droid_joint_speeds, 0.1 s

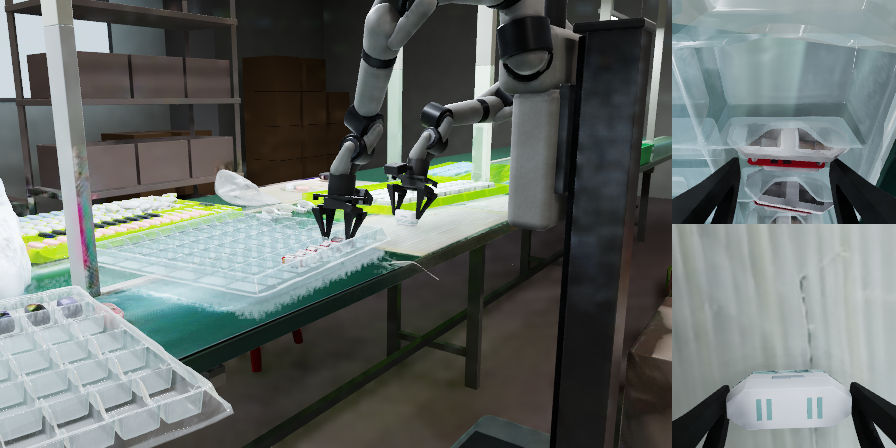R joints -42 36 -74 -124 23 64 -19, 303 34 31, 4 35 -94, 100 -7 1, 68. L joints -79 65 -111 -106 14 36 -34, 288 336 24, -1 17 -99, -99 -11 0, 52. Camera -451 1287 304, 60 -77 -20, -79 -61 -1

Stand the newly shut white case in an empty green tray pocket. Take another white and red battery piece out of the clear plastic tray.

[-0.02, -0.01, 0.01, 0.04, -0.01, -0.01, -0.04, 0.34, 0.00, -0.01, 0.02, 0.02, -0.01, -0.02, 0.01, 0.48]
